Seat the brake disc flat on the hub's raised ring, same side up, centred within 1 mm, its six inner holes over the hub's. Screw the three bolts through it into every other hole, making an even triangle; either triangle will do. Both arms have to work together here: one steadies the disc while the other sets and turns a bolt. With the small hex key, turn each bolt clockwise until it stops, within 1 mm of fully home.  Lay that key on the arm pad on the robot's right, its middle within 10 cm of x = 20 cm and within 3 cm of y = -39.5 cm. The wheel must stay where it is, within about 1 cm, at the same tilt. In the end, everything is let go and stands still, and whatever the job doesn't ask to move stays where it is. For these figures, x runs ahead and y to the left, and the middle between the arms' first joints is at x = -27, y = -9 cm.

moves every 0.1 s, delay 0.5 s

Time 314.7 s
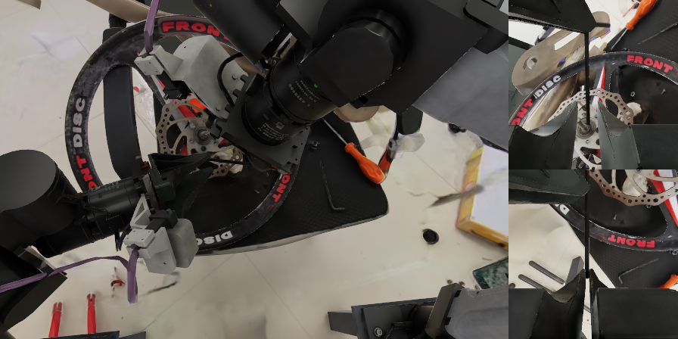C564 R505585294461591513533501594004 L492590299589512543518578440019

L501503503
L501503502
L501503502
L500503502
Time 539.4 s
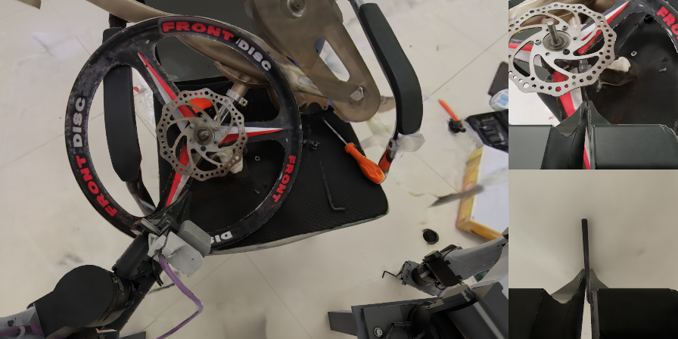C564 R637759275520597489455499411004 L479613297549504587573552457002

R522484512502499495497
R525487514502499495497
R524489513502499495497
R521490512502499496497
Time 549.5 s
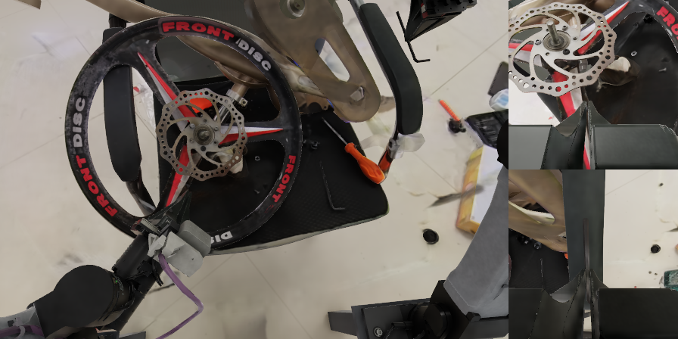C564 R570586359490591540598501522004 L479613297549504587573552457002

R496506503498500499497
R495509504497501499497
R496510504496502498497
R499507503498502498497
R501506504499503498497
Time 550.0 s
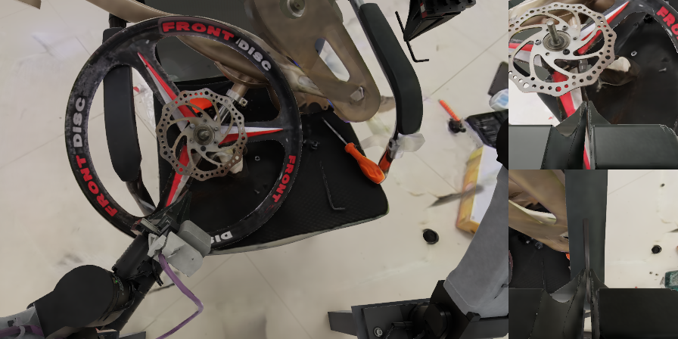C564 R570586359490591539597501522004 L479613297549504587573552457002

R502506503498503498497
R503506503498503498497
R503508503498503498497
R504507503498503498497
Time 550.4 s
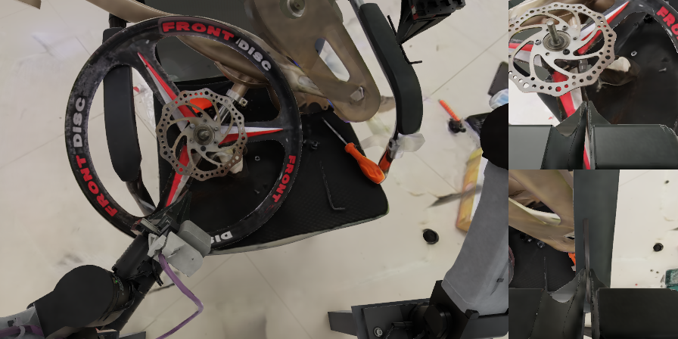C564 R567589360489593535597502524004 L479613297549504587573552457002

R504504502499503498497
R504503502499503498497
R504501501500502498497
R504501501500502498497
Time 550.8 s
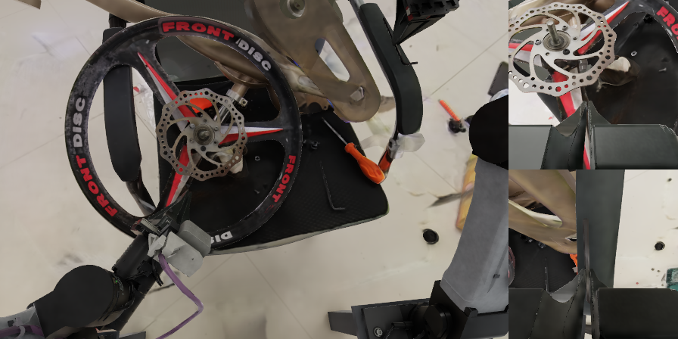C564 R567591360489594533597503524004 L479613297549504587573552457002

R504502501500502498497
R504502501500502498497
R504502501
R503502500
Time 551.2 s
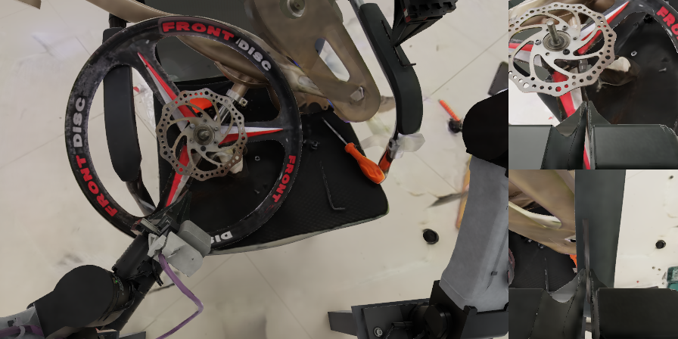C564 R567591361489594532597503524004 L479613297549504587573552457002

R502502500
R501502499
R501501498
hold
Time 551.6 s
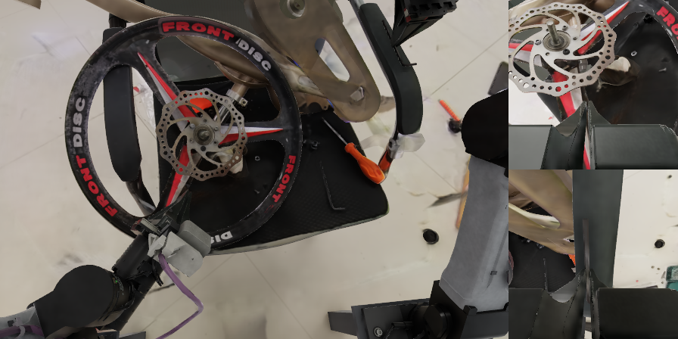C564 R567591361491594533597502523004 L479613297549504587573552457002

hold
hold
hold
hold
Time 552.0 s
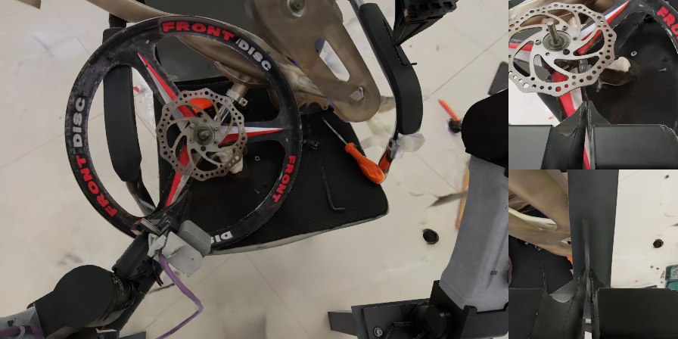C564 R567592361492594533598501522004 L479613297549504587573552457002

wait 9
R499499499
R499500499
R500500500
R500498501
R500497502
R499498502
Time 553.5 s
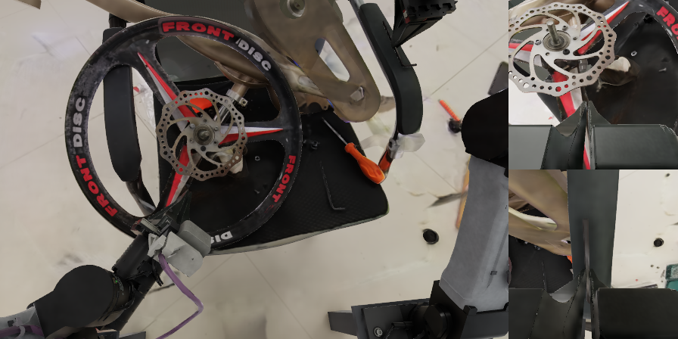C564 R567592361492594532598501522004 L479613297549504587573552457002

R499498502
R499498502
R500498502
R500498502
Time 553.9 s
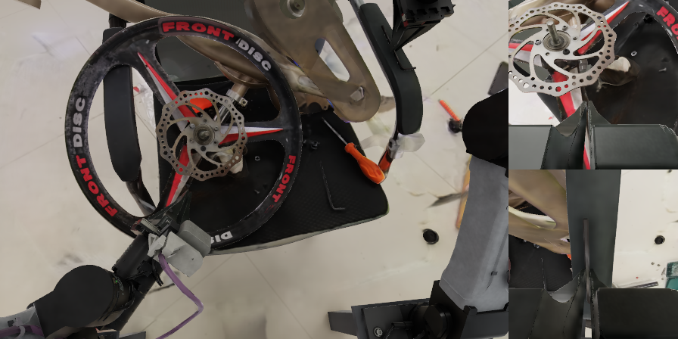C564 R567593360492595531598501522004 L479613297549504587573552457002

R499498502
R499498501
hold
hold
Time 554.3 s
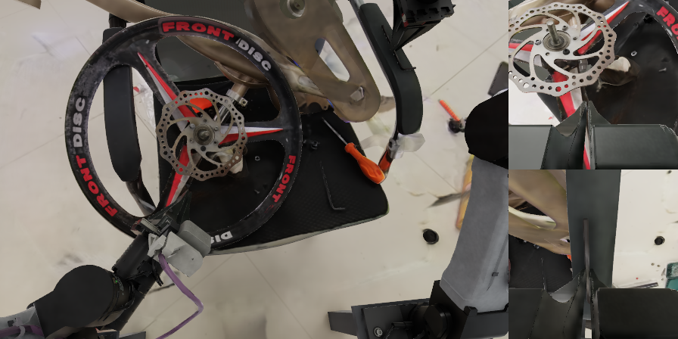C564 R567593360492595531598501522004 L479613297549504587573552457002

hold
R500499500500500500514
R500499500500501500511
R500499500501500500508
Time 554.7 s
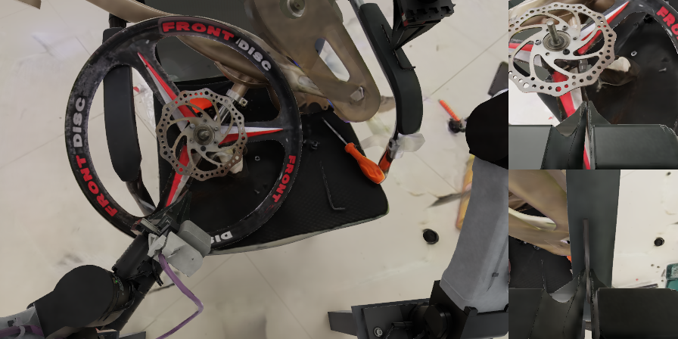C564 R567593361492594532598501522004 L479613297549504587573552457002

hold
hold
R500497499
R500497500
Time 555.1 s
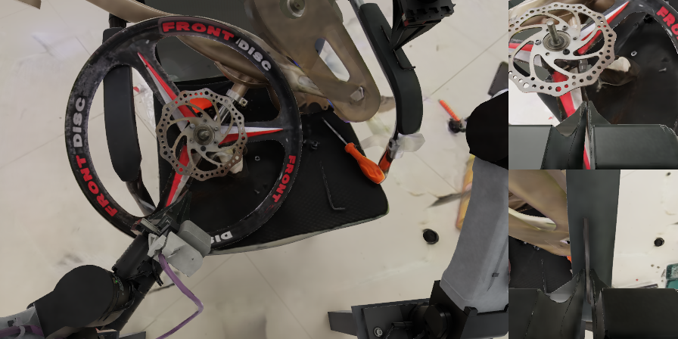C564 R567593361492594532598501522015 L479613297549504587573552457002

R500497500
hold
hold
hold
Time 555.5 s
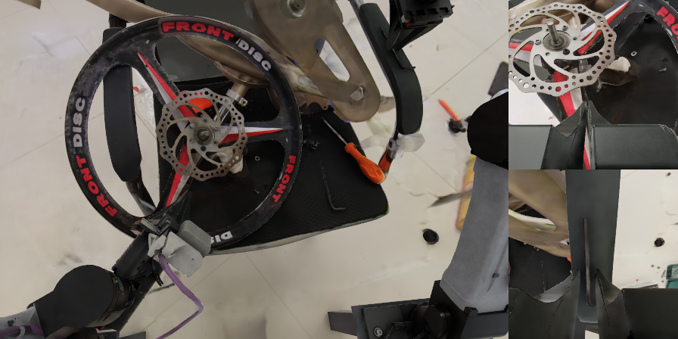C564 R567594361492594532598501522015 L479613297549504587573552457002

hold
hold
hold
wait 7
R500496499
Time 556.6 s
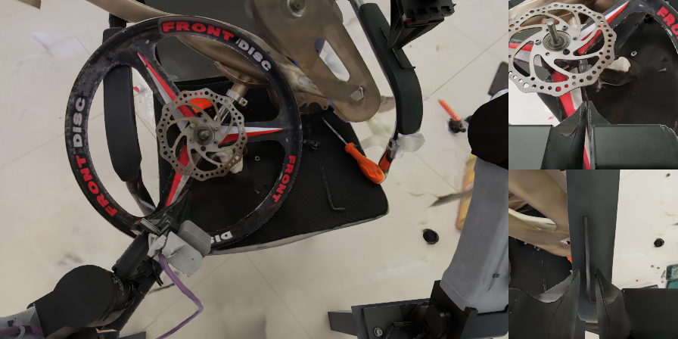C564 R567593361492594533598501522015 L479613297549504587573552457002

R500491498502500500500
R500490501503500500500
R500493500503500500500
R500485495
R500478489
R490480480506500500500
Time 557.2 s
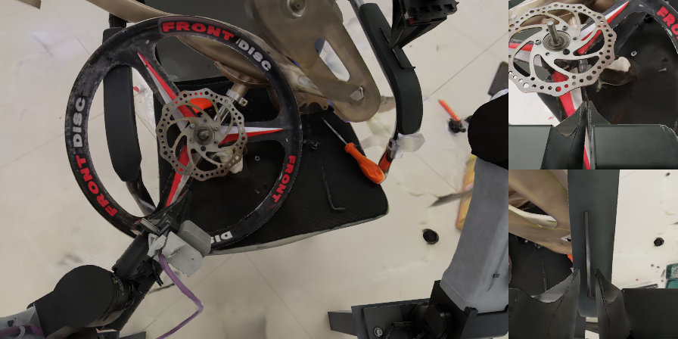C564 R568590360492594534598501522015 L479613297549504587573552457002

R479488478512500501500
R477499470508500500500
R476506466507501500500
R476516470508502500500
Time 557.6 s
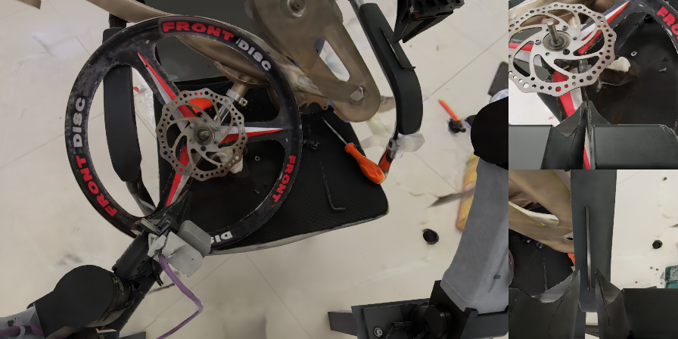C564 R568586358492593535598501522015 L479613297549504587573552457002

R478523470506503500500
R477527471506503501500
R477529473508504502500
R479531474506504502500
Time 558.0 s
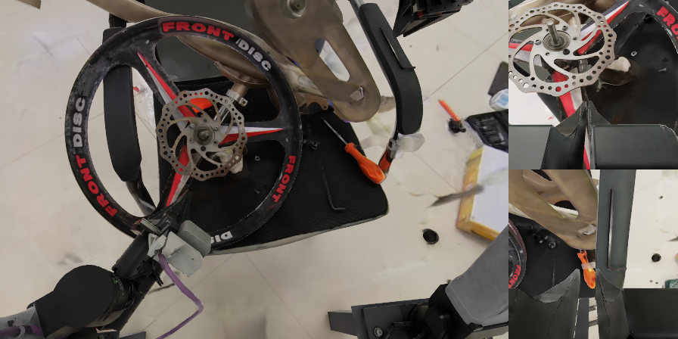C564 R560578352488585552597498525015 L479613297549504587573552457002

R479535475505504503500
R479538478506505504500
R481540478505504504500
R482542478505504505500
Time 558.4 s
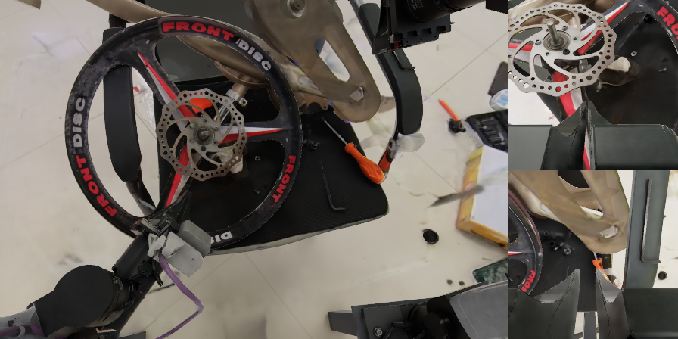C564 R550582343485576564597498526015 L479613297549504587573552457002

R481543479506504506500
R483542479504504505500
R483545479503504506500
R483546481504505507500
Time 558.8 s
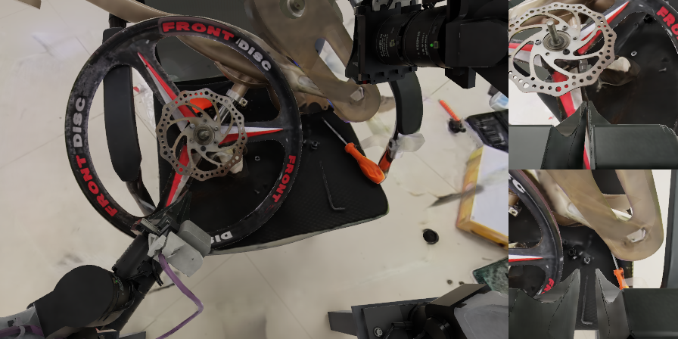C564 R540588336480566573596501526015 L479613297549504587573552457002

R485545481503504507500
R486548481502504507500
R485548482502504507500
R486550482501504506500
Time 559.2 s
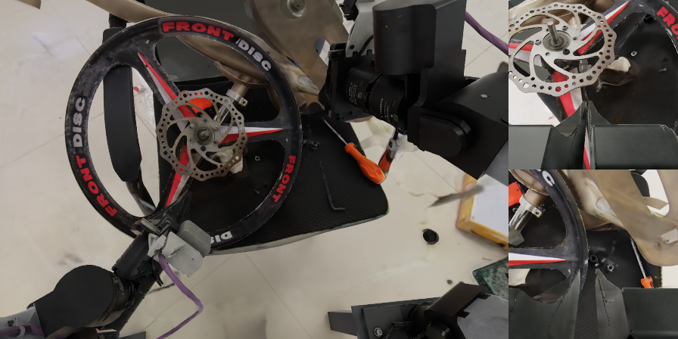C564 R531596331473554580596507528015 L479613297549504587573552457002

R488558486499504504500
R492560489498504502500
R495558491497504500500
R500552495495503497500
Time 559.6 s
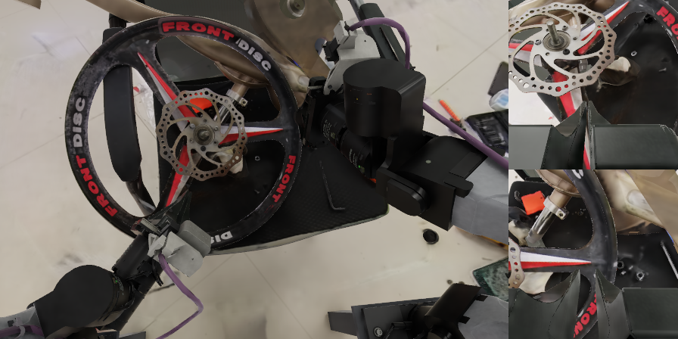C564 R522603327466540585594518530015 L479613297549504587573552457002

R505545499495503496500
R507539500496503496500
R507536500496503496500
R509533497495503495500
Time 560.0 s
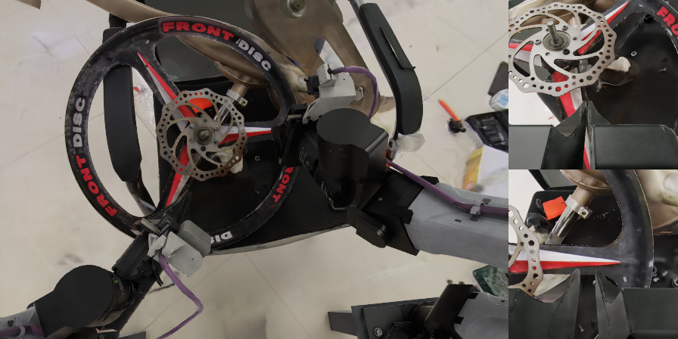C564 R514613325462531587592525531015 L479613297549504587573552457002

R509530497495503496500
R508526498496503497500
R507527499496502497500
R506528499496502496500
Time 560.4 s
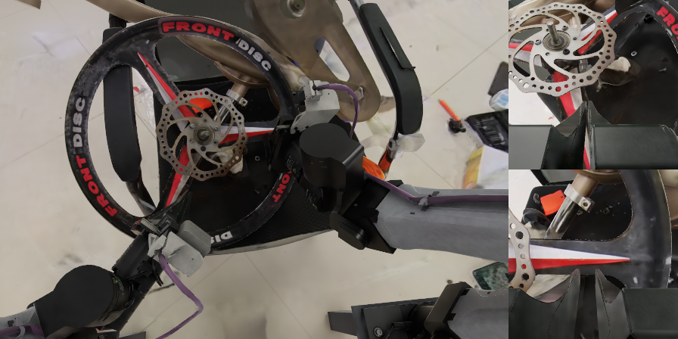C564 R512620327463531587592526530015 L479613297549504587573552457002

R505529500496502496500
R506529499496502496500
R506529499495501496500
R507530498494501495500
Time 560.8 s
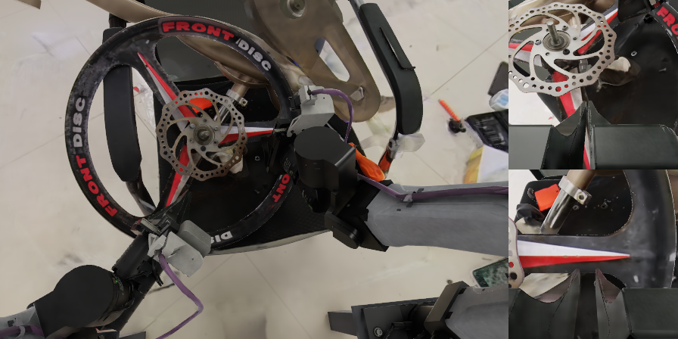C564 R512622327463532587592525529015 L479613297549504587573552457002

R507530498494501495500
R507529498494501495500
R507529498494501495500
R507529498494501495500
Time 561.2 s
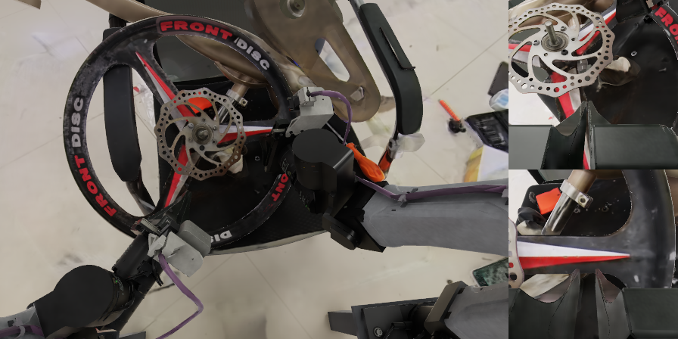C564 R511622327464530588592526529015 L479613297549504587573552457002

R507529498494501495500
R505522494496501497500
R503514491498500499500
R503511489499500499500
R504509489499501499500
R506512489
R507512491
R509513493498502498500
R510514493498502498500
R509514493498502498500
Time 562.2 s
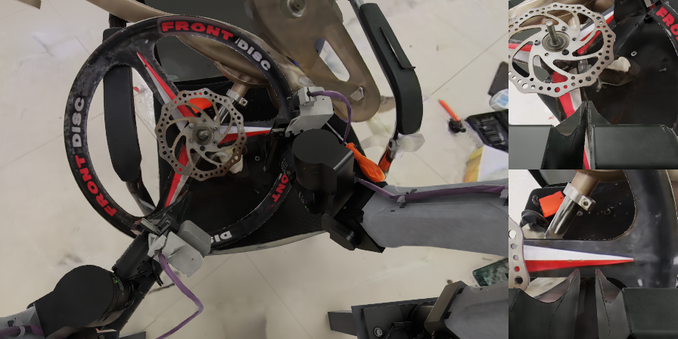C564 R510621327463528588592526530015 L479613297549504587573552457002

R509514493498502498500
R507511495
R505508497
R502505498
